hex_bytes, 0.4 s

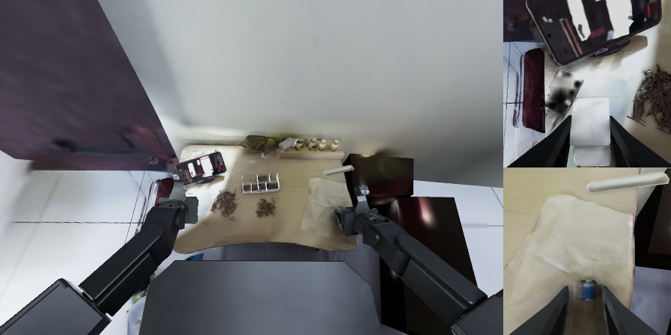R 285 677 224, -20 77 61, 98 11 18, 35. L -190 640 238, 2 84 54, 100 1 -6, 36. Base. Camera 697, 0 87 49, 100 0 0

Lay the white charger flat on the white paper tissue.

8EE7EB72580681F7D3A4B7FEA857F070281D974C0B800800800
